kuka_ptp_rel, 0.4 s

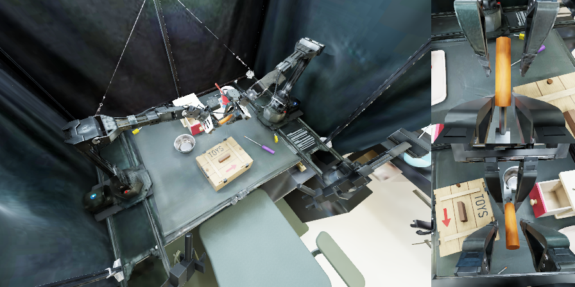R joints 8 -23 36 -24 34 34, -12 -86 221, 12 71 -70, 99 -17 0, 37. L joints 4 4 13 -22 26 28, -3 -51 202, -13 -74 -66, -99 17 0, 17. Camera -434 216 837, 45 -26 -85, -50 -87 0

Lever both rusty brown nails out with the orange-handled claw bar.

R: PTP_REL {A1 -0.22, A2 0.18, A3 0.08, A4 0.06, A5 -0.34, A6 -0.14}
R: GRIP(36.3)
L: GRIP(0.0)
